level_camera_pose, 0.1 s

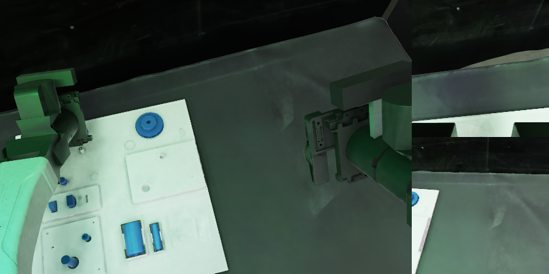R 176 520 224, -25 65 72, 95 0 32, 73. L -279 705 350, -11 70 71, 99 0 14, 12. Camera 757, -2 91 42, 100 2 0
R544630306475565572595500532073 L430676338489570571599500514012

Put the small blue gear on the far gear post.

R544630306475565571595500533073 L431678338490571570599500515000
